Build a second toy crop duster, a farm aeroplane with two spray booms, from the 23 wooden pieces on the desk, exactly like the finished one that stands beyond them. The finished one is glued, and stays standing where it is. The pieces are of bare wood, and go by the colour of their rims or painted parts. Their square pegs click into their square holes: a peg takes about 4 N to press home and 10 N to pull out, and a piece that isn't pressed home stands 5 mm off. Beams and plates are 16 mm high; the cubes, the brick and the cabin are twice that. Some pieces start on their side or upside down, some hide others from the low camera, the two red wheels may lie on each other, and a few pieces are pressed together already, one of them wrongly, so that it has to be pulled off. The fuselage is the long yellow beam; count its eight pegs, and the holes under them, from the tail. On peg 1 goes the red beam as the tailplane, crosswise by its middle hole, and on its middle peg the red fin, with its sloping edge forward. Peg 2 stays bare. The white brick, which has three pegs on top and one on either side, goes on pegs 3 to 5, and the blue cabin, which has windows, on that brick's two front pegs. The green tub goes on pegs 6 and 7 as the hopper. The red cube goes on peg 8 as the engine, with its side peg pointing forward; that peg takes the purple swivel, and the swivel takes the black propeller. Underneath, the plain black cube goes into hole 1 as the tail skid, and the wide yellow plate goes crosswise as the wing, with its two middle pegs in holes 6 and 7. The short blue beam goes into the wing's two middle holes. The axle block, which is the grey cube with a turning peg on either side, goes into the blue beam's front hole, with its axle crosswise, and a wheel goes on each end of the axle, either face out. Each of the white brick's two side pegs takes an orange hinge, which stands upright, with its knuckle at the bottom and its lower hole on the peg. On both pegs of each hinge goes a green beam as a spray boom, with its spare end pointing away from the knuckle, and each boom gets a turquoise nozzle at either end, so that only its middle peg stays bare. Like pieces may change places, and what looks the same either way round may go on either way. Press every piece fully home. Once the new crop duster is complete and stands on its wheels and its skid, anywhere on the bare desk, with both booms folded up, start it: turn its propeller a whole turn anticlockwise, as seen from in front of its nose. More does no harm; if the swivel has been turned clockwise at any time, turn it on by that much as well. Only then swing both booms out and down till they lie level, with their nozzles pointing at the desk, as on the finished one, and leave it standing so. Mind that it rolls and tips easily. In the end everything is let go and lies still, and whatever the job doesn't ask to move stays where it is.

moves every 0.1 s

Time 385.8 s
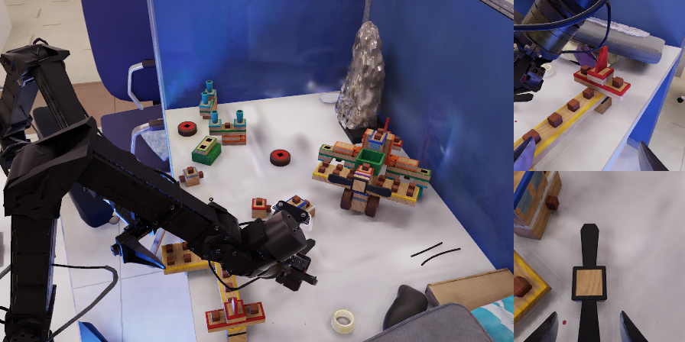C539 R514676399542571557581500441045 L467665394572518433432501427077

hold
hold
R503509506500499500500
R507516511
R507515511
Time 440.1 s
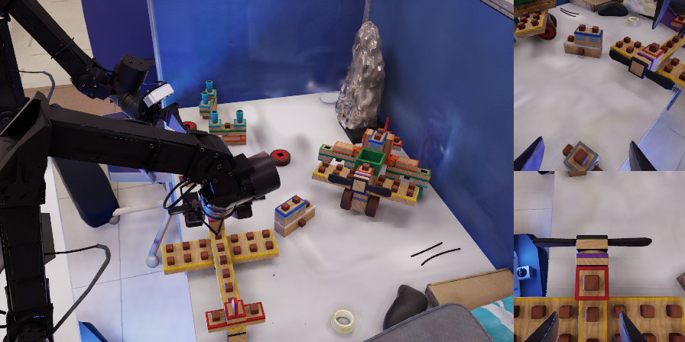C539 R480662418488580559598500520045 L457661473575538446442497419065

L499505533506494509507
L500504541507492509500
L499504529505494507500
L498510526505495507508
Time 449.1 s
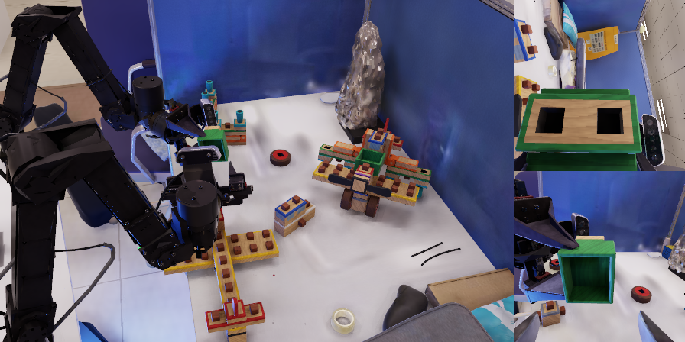C539 R478648438505500600599489495072 L475649450574497432489401492063

L503499495492498500490
L503498495492497500490
L503495497494497499490
L502495499497498498490
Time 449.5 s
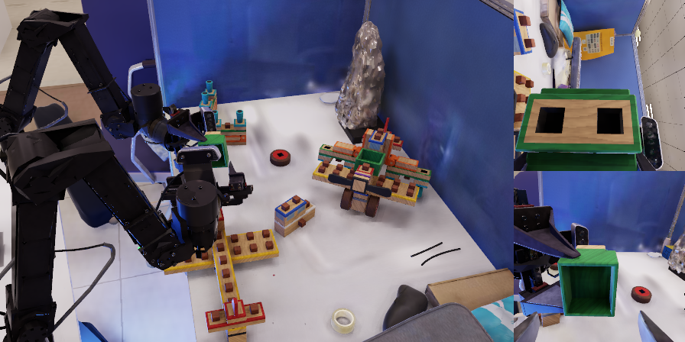C539 R478648438505500600599489495072 L475650447574494433490400499063

L502495502499498498490
L502496502
L502496502
L502496502
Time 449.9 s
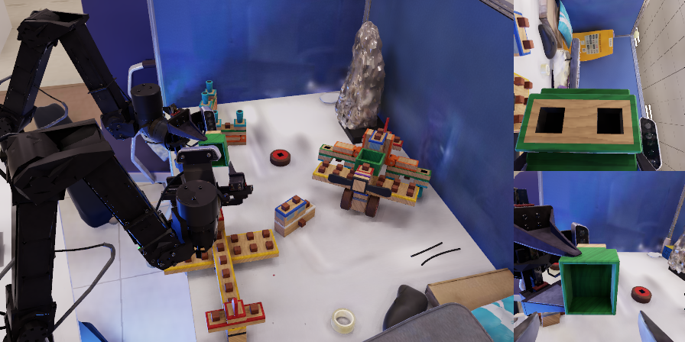C539 R478648438505500600599489495072 L475649448575493434490401499063

L501496501
L501497501
hold
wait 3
R501500511
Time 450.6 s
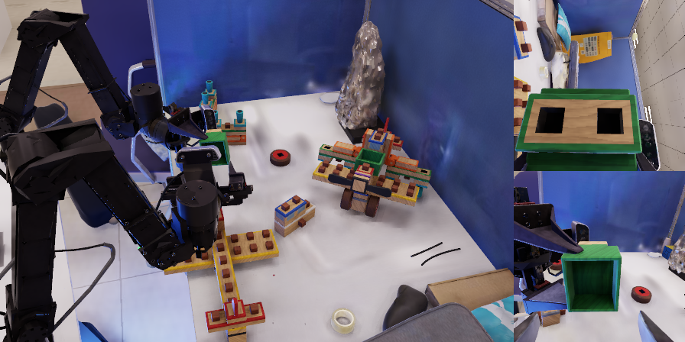C539 R478648438505500600599489495072 L476649448575492435489401499063

R501499520
R502501520
R503503516
R503503514
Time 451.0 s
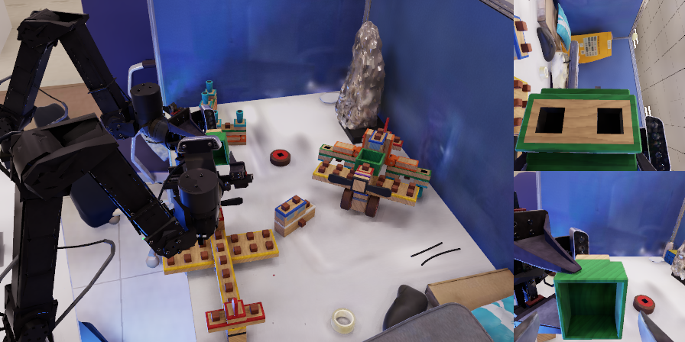C539 R478647445505499600599488495072 L476649448575492435489401499063

R502503513500500501500
R502504511
R502503509
R502501508
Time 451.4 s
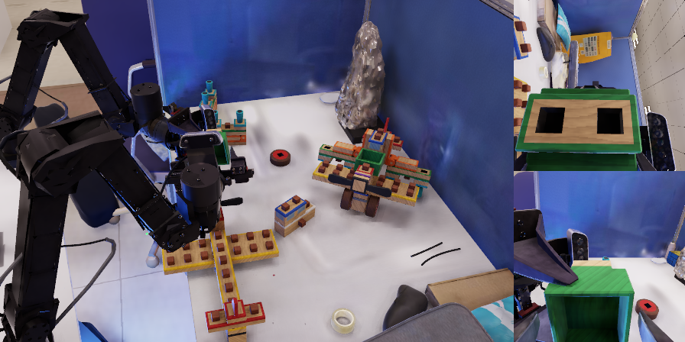C539 R478648450505499600599488495072 L476649448575492435489401499063

R502501505
R502502506
R502503507
R501503506
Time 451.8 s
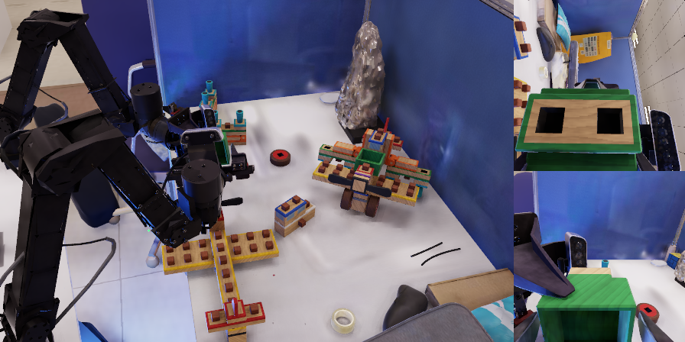C539 R478647452505498600599488495072 L476649448575492435489401499063

R501503503499500501494
R501503501499500500494
R501503501
R501503500
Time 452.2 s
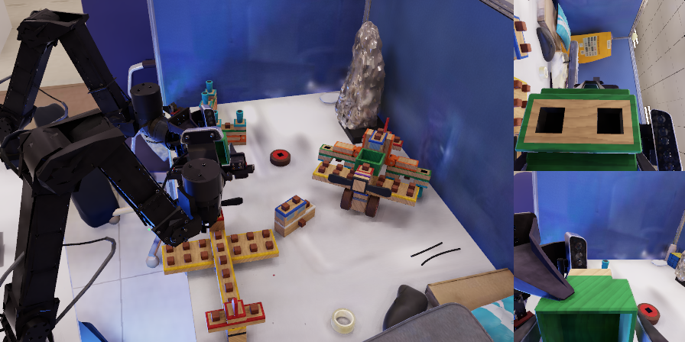C539 R478647452505499600599488495067 L476649448575492435489401499063

R501503500
R501503500
R501502500500500500460
R500501500500500500460
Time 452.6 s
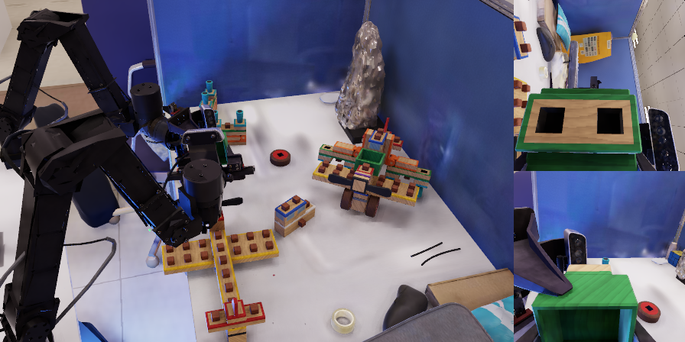C539 R479648452505499600599488495053 L476649448575492435489401499063

R500500500500500500460
R500499500500500500460
R500499500500500500460
R500500500500500500460
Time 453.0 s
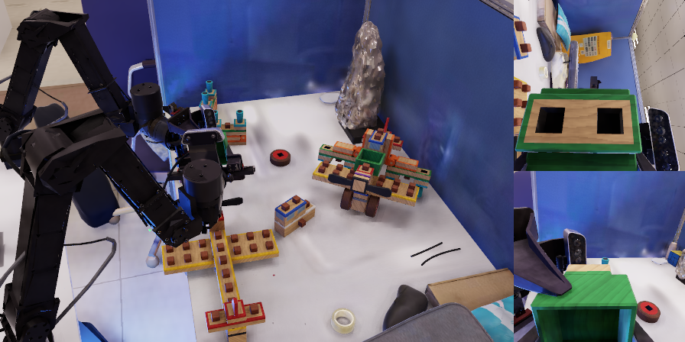C539 R479648452505499600599488495052 L476649448575492435489401499063

hold
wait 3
L500500500500500500515
L500500500500500500515
L500500500500500500513
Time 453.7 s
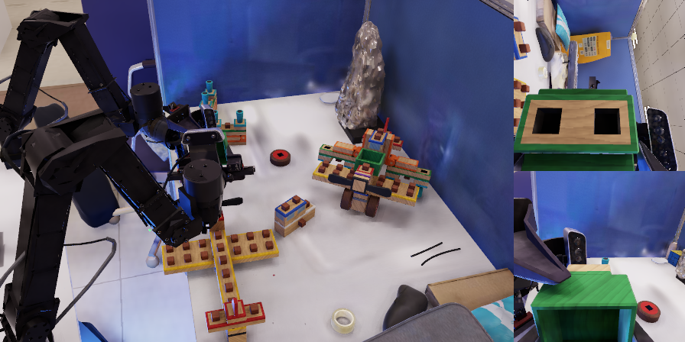C539 R479648452505499600599489495052 L476648448575492435489401499076

hold
hold
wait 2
L493503505
L486503511
